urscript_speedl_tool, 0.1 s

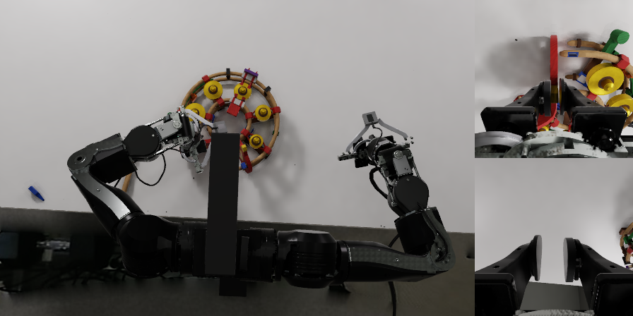R 308 1412 255, -8 89 46, -98 1 -19, 25. L -99 1462 261, 16 99 5, -26 -1 96, 10. Camera 1560, 0 99 15, 100 0 0

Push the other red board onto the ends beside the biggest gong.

speedl(in_tool([0.000, 0.000, 0.000, 0.00, 0.00, 0.00]), a=5) # right
rq_move(177) # right
speedl(in_tool([-0.002, 0.013, 0.000, 0.00, 0.00, 0.00]), a=5) # left
rq_move(255) # left
